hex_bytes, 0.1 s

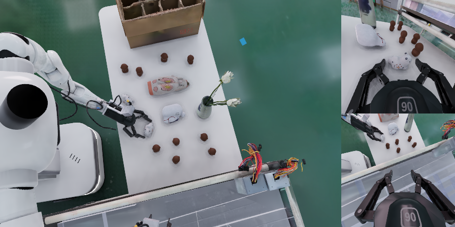R -40 994 -144, 19 85 49, 98 -13 -17, 63. L -115 1312 243, 85 36 -39, -29 -29 -91, 98. Camera 1333, 0 97 24, 100 0 0

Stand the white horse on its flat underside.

80080080080080080058F7FD7FB7B6800800800000
